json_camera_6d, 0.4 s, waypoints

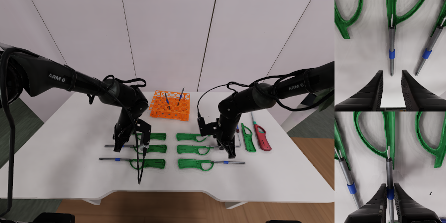R 222 141 502, 16 71 68, 2 -69 72, 10. L -187 112 485, -44 64 63, -1 70 -72, 23. Camera 479, 1 -71 -70
{"right": {"position": [0.222, 0.141, 0.502], "rotation": [-0.987, 0.096, 0.126, 0.024, -0.695, 0.719], "gripper": 0.010}, "left": {"position": [-0.187, 0.112, 0.485], "rotation": [0.897, 0.323, 0.302, -0.010, 0.697, -0.717], "gripper": 0.023}}

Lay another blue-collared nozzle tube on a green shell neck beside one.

{"right": {"position": [0.224, 0.143, 0.506], "rotation": [-0.996, 0.057, 0.074, 0.013, -0.693, 0.720], "gripper": 0.000}, "left": {"position": [-0.187, 0.112, 0.486], "rotation": [0.897, 0.323, 0.301, -0.011, 0.698, -0.716], "gripper": 0.024}}
